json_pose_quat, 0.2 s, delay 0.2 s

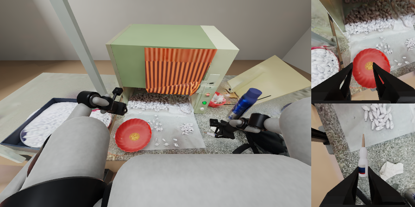R 375 -325 92, 6 28 -96, 96 -27 -2, 23. L 472 259 222, 50 -21 -84, -28 -96 7, 52. Base. Camera 64 58 699, 70 0 -72, 0 -100 0
{"right": {"position": [0.375, -0.325, 0.092], "rotation": [0.094, -0.788, -0.599, -0.111], "gripper": 0.023}, "left": {"position": [0.472, 0.259, 0.222], "rotation": [0.075, 0.951, -0.126, 0.272], "gripper": 0.052}, "base": [0.000, 0.000, 0.000]}

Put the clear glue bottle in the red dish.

{"right": {"position": [0.377, -0.288, 0.120], "rotation": [0.150, -0.771, -0.593, -0.179], "gripper": 0.013}, "left": {"position": [0.453, 0.233, 0.225], "rotation": [0.139, 0.917, -0.176, 0.329], "gripper": 0.055}}
